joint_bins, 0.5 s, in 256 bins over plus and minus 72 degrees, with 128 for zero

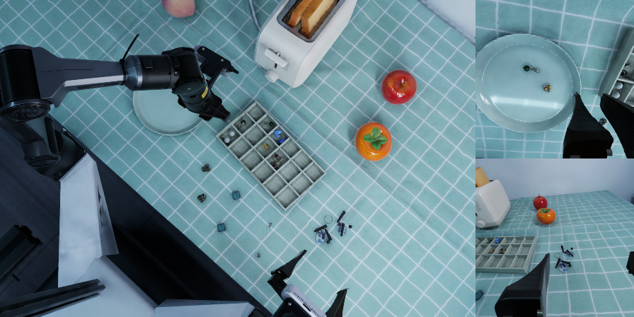R joints 3 1 2 -8 23 11, 172 -299 125, 93 0 -37, -4 -100 -8, 100. L joints -33 100 -66 -2 55 -42, 279 107 71, 5 -4 -100, 13 -99 5, 29. Camera 113 -146 1030, 14 13 -98, 66 -75 -1

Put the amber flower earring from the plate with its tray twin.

128 128 128 128 128 128 255 135 125 141 128 122 135 78
